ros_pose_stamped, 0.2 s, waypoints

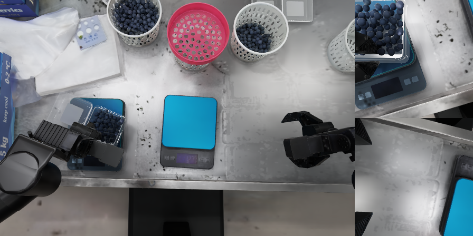R 322 -318 132, 2 18 -98, 98 19 6, 103. L 308 270 94, 0 2 -100, -93 36 0, 12. Camera 297 23 878, 11 -1 -99, 2 -100 2
right_pose: {position: {x: 0.3217, y: -0.3180, z: 0.1319}, orientation: {x: -0.632, y: -0.770, z: -0.077, w: 0.050}}
right_gripper: {position: 0.1029}
left_pose: {position: {x: 0.3083, y: 0.2698, z: 0.0939}, orientation: {x: -0.567, y: 0.824, z: 0.006, w: 0.006}}
left_gripper: {position: 0.0119}

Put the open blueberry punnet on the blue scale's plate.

right_pose: {position: {x: 0.3216, y: -0.3176, z: 0.1324}, orientation: {x: -0.632, y: -0.770, z: -0.079, w: 0.050}}
right_gripper: {position: 0.1027}
left_pose: {position: {x: 0.3071, y: 0.2125, z: 0.0940}, orientation: {x: -0.606, y: 0.796, z: 0.003, w: 0.000}}
left_gripper: {position: 0.0000}
